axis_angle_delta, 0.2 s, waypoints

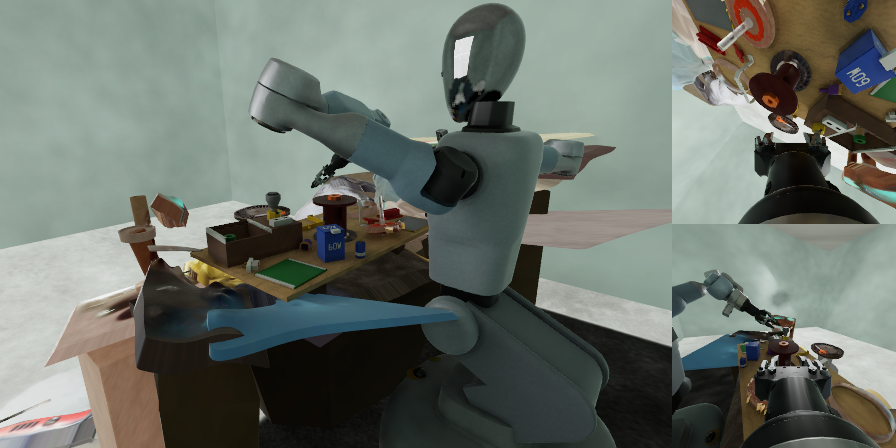R 415 -266 837, 45 86 -25, 89 -45 6, 46. L 507 35 834, 81 -15 -57, -12 91 -40, 72. Camera -327 901 1052, 63 -72 -29, -75 -66 -1

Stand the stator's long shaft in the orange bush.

right position: 0.8 2.8 -1.2; rotation: -0.36 0.44 0.83 7.2; gripper: 4.6
left position: 0.6 0.8 0.8; rotation: -0.72 0.30 0.63 4.6; gripper: 7.2
